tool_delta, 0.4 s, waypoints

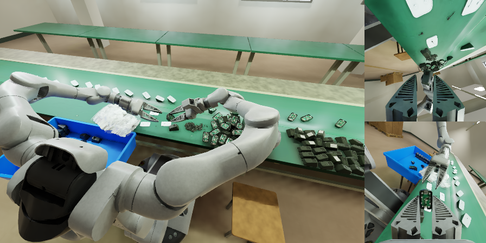R -61 610 640, -79 59 17, -13 -43 89, 40. L -148 615 653, 91 38 -15, 26 -27 93, 55. Camera 751, 0 71 70, 100 -1 0

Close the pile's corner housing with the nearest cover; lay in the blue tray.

R503499504490513519489 L494502502496493496501
